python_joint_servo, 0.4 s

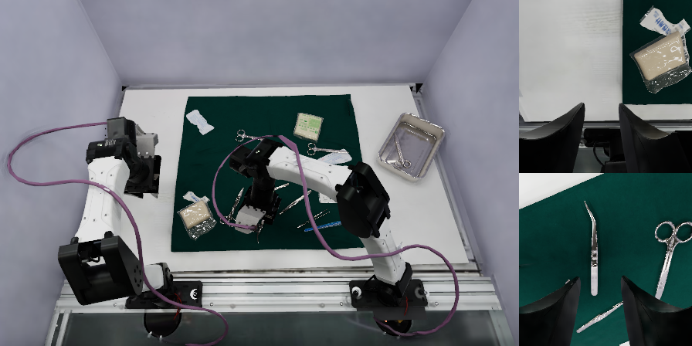R joints 54 123 105 -77 -22 -108, 212 40 69, -37 14 -92, 34 94 1, 44. L joints 9 76 68 -65 2 9, 241 346 151, 28 0 -96, 0 -100 0, 38. Camera -161 42 963, 49 0 -87, -1 -100 0
right.servo_j([0.934, 2.152, 1.825, -1.337, -0.377, -1.878])
right.gripper.move(0.044)
left.servo_j([0.165, 1.321, 1.178, -1.132, 0.038, 0.162])
left.gripper.move(0.038)

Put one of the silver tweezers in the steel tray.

right.servo_j([0.933, 2.164, 1.820, -1.357, -0.376, -1.879])
right.gripper.move(0.045)
left.servo_j([0.163, 1.322, 1.182, -1.133, 0.038, 0.162])
